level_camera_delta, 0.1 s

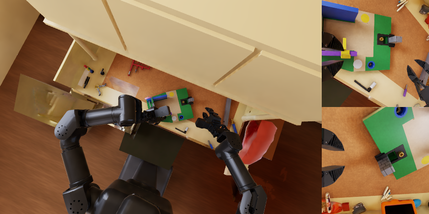R 303 1042 92, -9 81 58, 31 -53 79, 29. L 19 966 65, 48 87 10, 23 -1 -97, 18. Camera 1126, 0 99 12, 100 0 0

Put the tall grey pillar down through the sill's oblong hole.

R513501494500493492499 L500500500500500500501
